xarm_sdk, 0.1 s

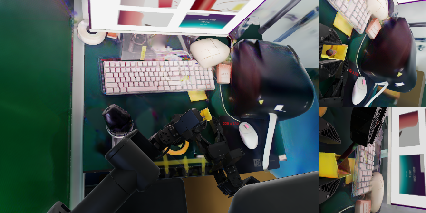R 343 -190 28, 95 22 -23, 23 -97 0, 64. L 328 -149 95, 40 -79 -47, -87 -49 9, 31. Camera 152 200 872, 26 -25 -93, -6 -97 24
right.set_servo_cartesian([342.9, -190.0, 27.9, -179.2, -76.7, 12.3])
right.set_gripper_position(504)
left.set_servo_cartesian([327.9, -148.7, 94.8, 169.4, -61.5, -51.0])
left.set_gripper_position(242)

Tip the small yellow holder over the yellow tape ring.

right.set_servo_cartesian([344.1, -191.8, 31.9, -179.4, -77.1, 12.0])
right.set_gripper_position(581)
left.set_servo_cartesian([329.3, -147.5, 96.4, 170.3, -61.8, -51.9])
left.set_gripper_position(304)
